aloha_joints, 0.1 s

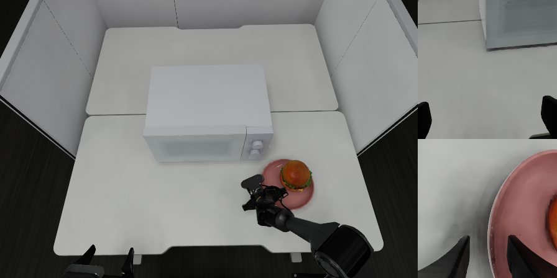R joints 40 104 -43 -62 32 70, 316 -179 41, 47 -17 -87, 29 -90 34, 34. L joints 2 -6 -27 -7 60 7, 110 288 261, 87 -9 -48, -9 -100 1, 100. Camera 58 17 995, 46 1 -89, -2 -100 -2
[0.034, -0.111, -0.475, -0.125, 1.053, 0.122, 1.00, 0.693, 1.808, -0.758, -1.084, 0.565, 1.228, 0.34]

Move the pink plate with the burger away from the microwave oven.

[0.034, -0.111, -0.475, -0.125, 1.053, 0.122, 1.00, 0.663, 1.865, -0.774, -1.156, 0.540, 1.298, 0.34]
